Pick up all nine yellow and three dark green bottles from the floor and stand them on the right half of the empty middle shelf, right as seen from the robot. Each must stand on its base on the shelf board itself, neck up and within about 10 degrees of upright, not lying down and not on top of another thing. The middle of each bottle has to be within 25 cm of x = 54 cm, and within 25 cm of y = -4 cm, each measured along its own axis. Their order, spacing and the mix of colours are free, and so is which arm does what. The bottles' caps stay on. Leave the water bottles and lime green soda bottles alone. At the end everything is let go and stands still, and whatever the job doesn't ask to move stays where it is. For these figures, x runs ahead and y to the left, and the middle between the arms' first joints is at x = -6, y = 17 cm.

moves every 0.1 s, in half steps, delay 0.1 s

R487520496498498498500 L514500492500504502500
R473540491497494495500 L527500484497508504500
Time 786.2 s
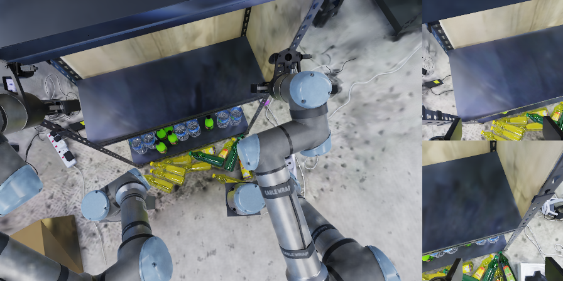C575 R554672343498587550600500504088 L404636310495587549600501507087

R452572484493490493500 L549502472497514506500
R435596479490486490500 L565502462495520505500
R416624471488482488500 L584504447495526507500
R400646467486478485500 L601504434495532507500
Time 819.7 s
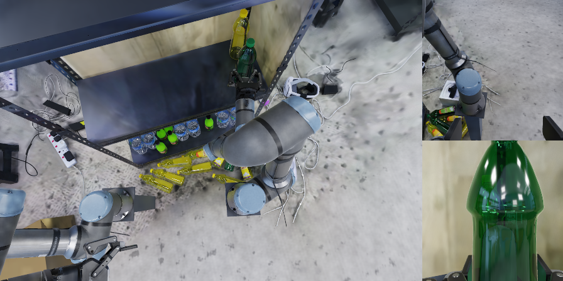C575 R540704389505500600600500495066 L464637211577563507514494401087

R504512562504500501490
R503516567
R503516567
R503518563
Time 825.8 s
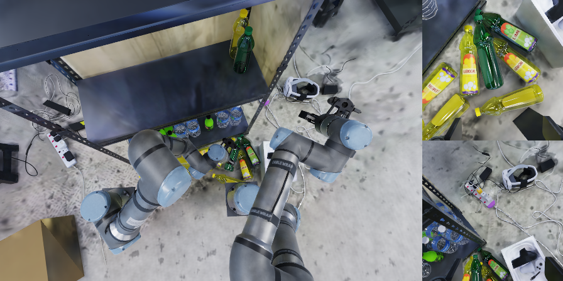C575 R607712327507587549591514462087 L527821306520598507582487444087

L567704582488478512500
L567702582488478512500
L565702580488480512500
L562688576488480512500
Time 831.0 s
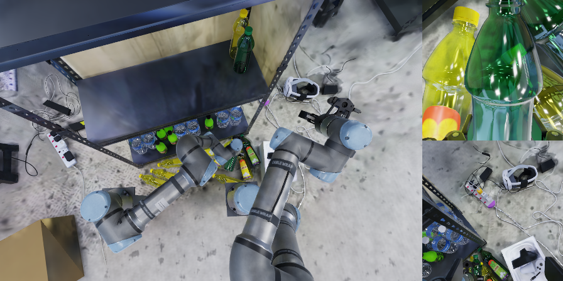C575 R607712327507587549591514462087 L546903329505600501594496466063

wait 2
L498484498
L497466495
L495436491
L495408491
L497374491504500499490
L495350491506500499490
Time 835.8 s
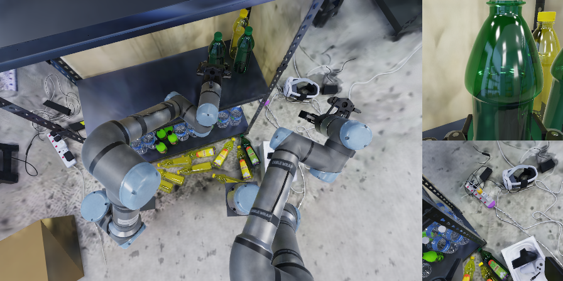C575 R607712327507587549591514462087 L510703395513527595599500487063

L499496530
L497494516
L497494508
L498494502
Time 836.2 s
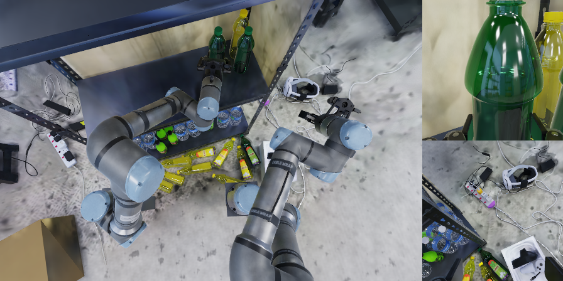C575 R607712327507587549591514462087 L510703401512526596599500487063

L498496498
L499498494
L499498494
L501500494
L501498494
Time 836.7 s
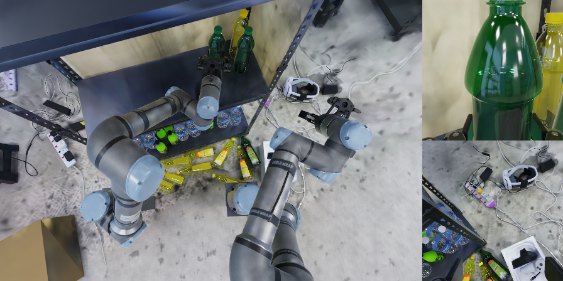C575 R607712327507587549591514462087 L510703401512526596599500487063

L501498496
hold
hold
hold
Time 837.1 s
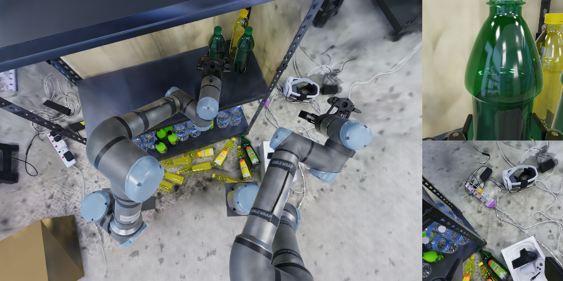C575 R607712327507587549591514462087 L510703401512526596599500487063

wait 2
L503502519
L504504535496500499490
L507506554
L507514566494500501490
L506516570
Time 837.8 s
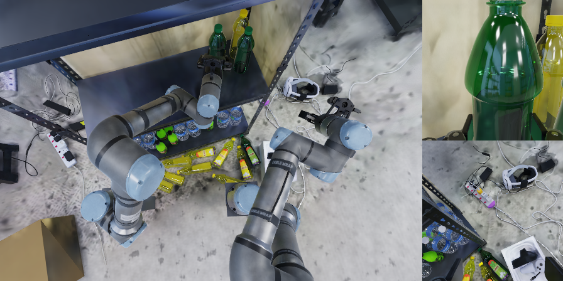C575 R607712327507587549591514462087 L510702404512527596599499487063

L508518570
L507520568
L507522564
L506524558
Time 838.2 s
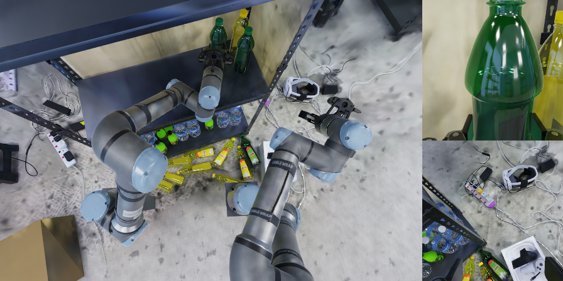C575 R607712327507587549591514462087 L511704411512528595599499487063

L505524554
L504524547
L503524543
L502526537
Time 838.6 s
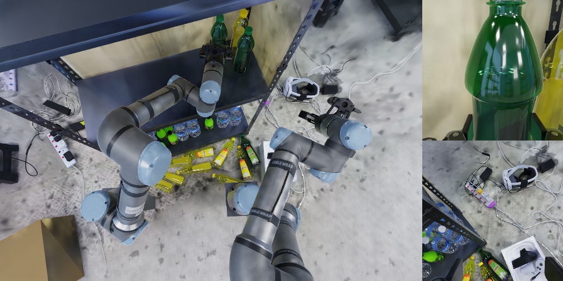C575 R607712327507587549591514462087 L512706418512528595599499487063

L503526531
L500524522
L500524514
L499518508498500500517
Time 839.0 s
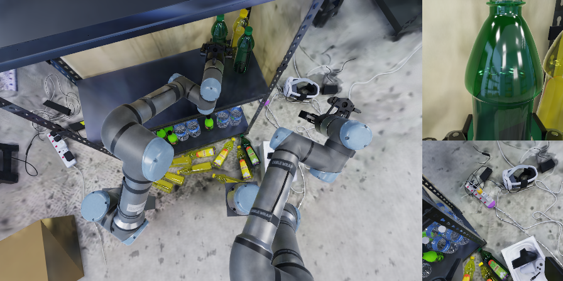C575 R607712327507587549591514462087 L513708421512528595599499487063

L499514506498500500517
L499510504498500500517
L499508504500500500517
L499508504500500500517
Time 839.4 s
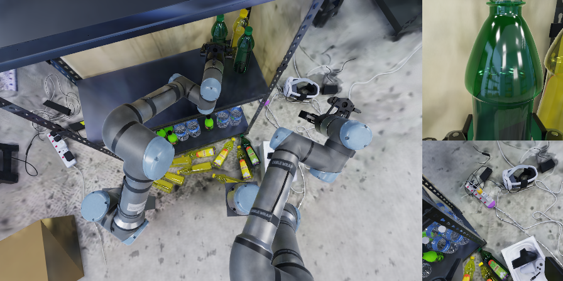C575 R607712327507587549591514462087 L513709422513528595599499487069

L498508502
L498510502
L498508502
L500506502
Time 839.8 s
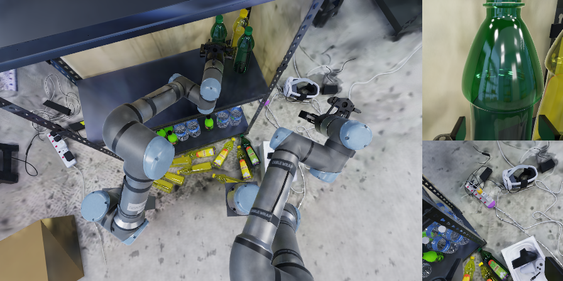C575 R607712327507587549591514462087 L513709422513528595599499487080

L500504500
hold
hold
hold
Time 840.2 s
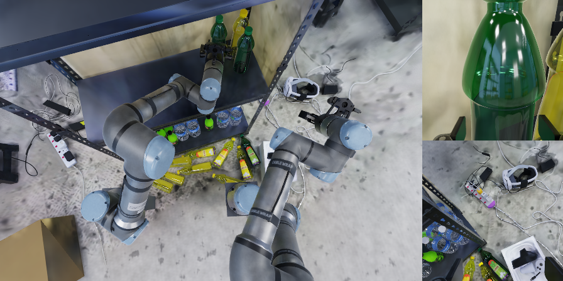C575 R607712327507587549591514462087 L512710422513528595599499487080

hold
L498500475
L494500452
L490494415
L487486384
L491496350492496497500
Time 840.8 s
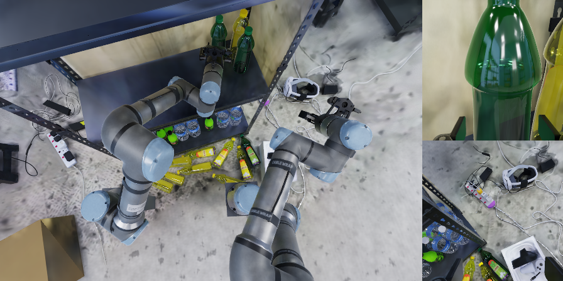C575 R607712327507587549591514462087 L512711417512529595599500487080

L496506323487492494500
L505526306475486492500
L513544295467480488500
L521564295462476485500
